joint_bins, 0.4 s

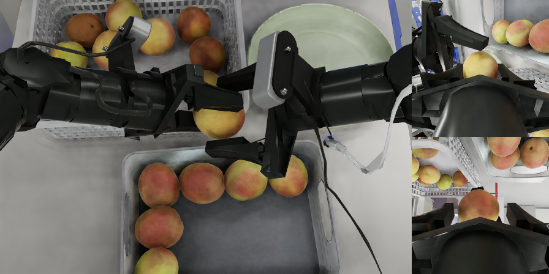R joints 17 100 -68 70 54 -104, 333 -6 156, 15 85 -51, -99 14 -4, 72. L joints -20 100 -68 -72 52 22, 338 3 155, 16 -85 -49, 6 51 -86, 50. Camera 3 1 726, 47 2 -88, 1 -100 -2

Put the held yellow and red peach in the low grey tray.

128 129 127 127 129 130 173 128 128 128 128 128 128 138
